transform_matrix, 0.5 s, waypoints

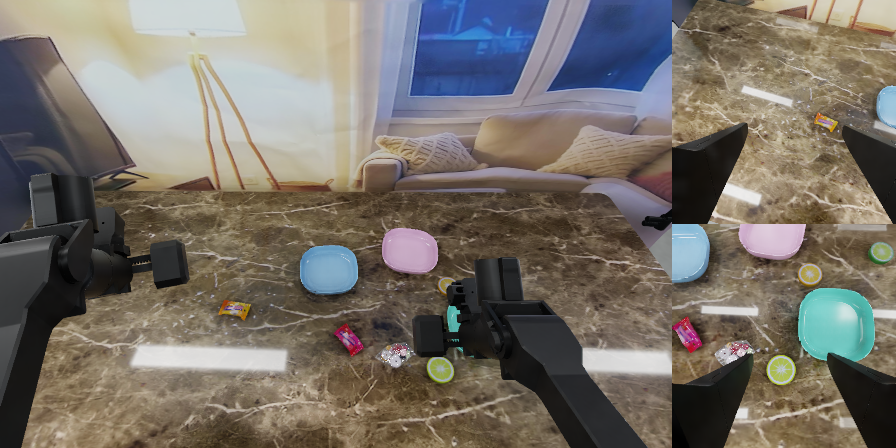R 306 -213 122, 49 2 -87, 4 -100 0, 68. L 327 311 251, 56 16 -82, 26 -97 -1, 86. Camera -2 1 722, 69 0 -73, 1 -100 1
right matrix: 0.872 0.038 0.488 0.306 0.033 -0.999 0.020 -0.213 0.488 -0.001 -0.873 0.122; gripper: 0.068
left matrix: 0.789 0.260 0.557 0.327 0.207 -0.965 0.157 0.311 0.578 -0.009 -0.816 0.251; gripper: 0.086

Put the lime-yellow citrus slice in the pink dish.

right matrix: 0.917 0.052 0.395 0.295 0.048 -0.999 0.022 -0.210 0.395 -0.001 -0.919 0.077
